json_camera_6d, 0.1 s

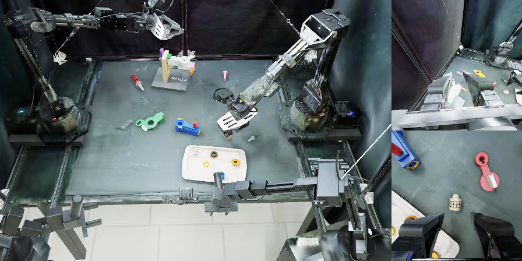R 133 4 1265, -17 47 86, 83 -40 38, 41. L -69 -387 1289, 86 -9 50, 43 66 -62, 29. Camera 1017, 0 -65 -76
{"right": {"position": [0.133, 0.004, 1.265], "rotation": [-0.528, -0.783, 0.329, 0.833, -0.403, 0.380], "gripper": 0.041}, "left": {"position": [-0.069, -0.387, 1.289], "rotation": [0.273, -0.747, -0.606, 0.428, 0.658, -0.619], "gripper": 0.029}}

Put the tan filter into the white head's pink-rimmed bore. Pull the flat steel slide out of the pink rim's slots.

{"right": {"position": [0.133, 0.011, 1.269], "rotation": [-0.537, -0.781, 0.318, 0.830, -0.420, 0.368], "gripper": 0.042}, "left": {"position": [-0.058, -0.384, 1.289], "rotation": [0.239, -0.823, -0.516, 0.581, 0.547, -0.603], "gripper": 0.029}}
